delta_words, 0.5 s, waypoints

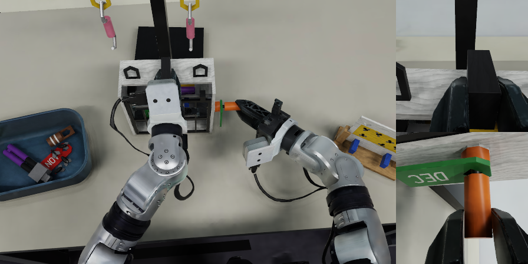R 83 615 331, -72 19 66, -3 -97 25, 17. L -56 527 348, -4 6 100, 100 1 4, 16. Camera 709, 0 91 41, 100 0 0

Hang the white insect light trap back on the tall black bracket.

R left 6 near 1 ccw 1 tipleft 1 close 17 L right 0 tipaway 0 close 16
